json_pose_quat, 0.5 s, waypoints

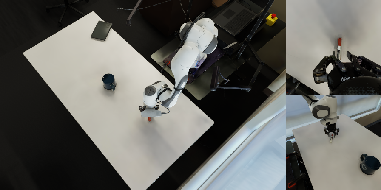R 554 107 35, 1 0 -100, 78 -63 0, 53. Camera 1013 548 1587, -30 -33 -89, -74 67 0
{"arm": {"position": [0.554, 0.107, 0.035], "rotation": [0.001, -0.902, -0.431, -0.004], "gripper": 0.053}}

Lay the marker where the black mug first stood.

{"arm": {"position": [0.550, 0.107, 0.145], "rotation": [0.002, -0.902, -0.433, 0.000], "gripper": 0.087}}
